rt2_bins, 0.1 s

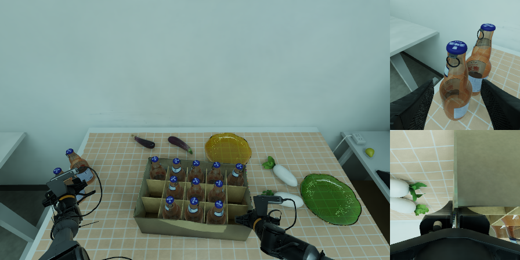R 270 -159 148, 63 -4 -77, 6 100 0, 4. L 376 553 182, 75 54 -37, 59 -81 0, 64. Camera -51 59 905, 70 -1 -71, -1 -100 1

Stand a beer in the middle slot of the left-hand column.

0 128 128 128 128 128 128 255 128 128 128 128 128 128 92
